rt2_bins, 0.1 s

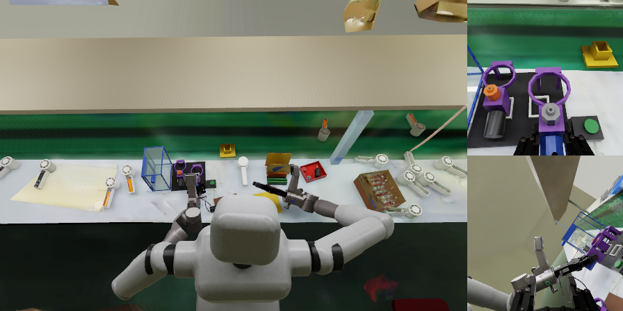R 351 -84 176, 22 93 29, 55 13 -83, 42. L 410 198 72, 87 2 -50, 4 -100 3, 30. Camera -139 25 1234, 52 -1 -85, -1 -100 0

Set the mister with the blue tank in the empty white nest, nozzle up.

0 128 128 128 128 128 128 103 128 130 127 128 128 128 255
